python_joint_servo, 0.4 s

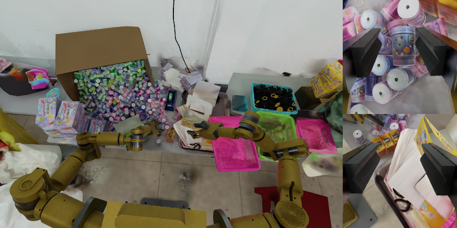R joints -28 54 55 -114 63 98 19, 470 -133 252, 38 48 -79, 79 -62 1, 47. L joints 25 83 -8 -81 -35 76 -19, 552 64 67, 49 -24 -84, -84 -37 -39, 39. Camera -6 -38 1243, 49 3 -87, 9 -100 2
right.servo_j([-0.495, 0.950, 0.960, -1.984, 1.106, 1.712, 0.325])
right.gripper.move(0.047)
left.servo_j([0.436, 1.441, -0.136, -1.411, -0.612, 1.322, -0.338])
left.gripper.move(0.039)

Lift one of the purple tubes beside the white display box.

left.servo_j([0.467, 1.436, -0.117, -1.392, -0.585, 1.287, -0.344])
left.gripper.move(0.000)
